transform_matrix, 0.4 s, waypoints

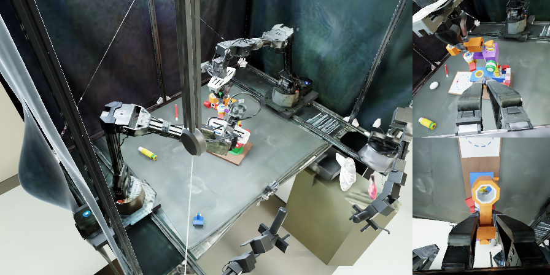R 10 -25 265, -1 0 -100, 29 -96 0, 20. L -109 58 269, 61 -71 -35, -79 -55 -26, 0. Camera -682 661 1017, 54 -46 -71, -66 -75 0
right matrix: 0.957 0.290 -0.009 0.010 0.290 -0.957 -0.002 -0.025 -0.009 -0.001 -1.000 0.265; gripper: 0.020
left matrix: 0.005 -0.793 0.610 -0.109 -0.436 -0.551 -0.712 0.058 0.900 -0.262 -0.348 0.269; gripper: 0.000

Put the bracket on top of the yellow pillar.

right matrix: 0.957 0.290 -0.006 0.007 0.290 -0.957 0.004 -0.026 -0.005 -0.006 -1.000 0.267; gripper: 0.000
left matrix: 0.004 -0.794 0.608 -0.109 -0.436 -0.549 -0.713 0.059 0.900 -0.262 -0.348 0.269
